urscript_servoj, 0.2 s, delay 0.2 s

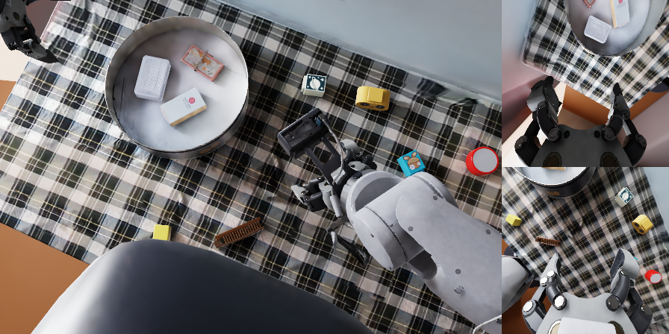R joints 1 -45 -10 -117 -10 15 52, 374 -38 170, 24 41 -88, 87 -50 0, 96. L joints -12 -6 18 -89 17 -49 -43, 400 447 193, 22 -30 -93, -82 -57 -1, 94. Camera 193 -1 999, 17 8 -98, 42 -91 0
servoj([0.0185, -0.7888, -0.1714, -2.0378, -0.1731, 0.2573, 0.9073]) # right
rq_move(52) # right
servoj([-0.2102, -0.1019, 0.3203, -1.5551, 0.3010, -0.8492, -0.7482]) # left
rq_move(56) # left

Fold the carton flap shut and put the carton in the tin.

servoj([-0.0007, -0.7322, -0.1437, -2.0678, -0.1889, 0.2293, 0.9271]) # right
rq_move(55) # right
rq_move(57) # left
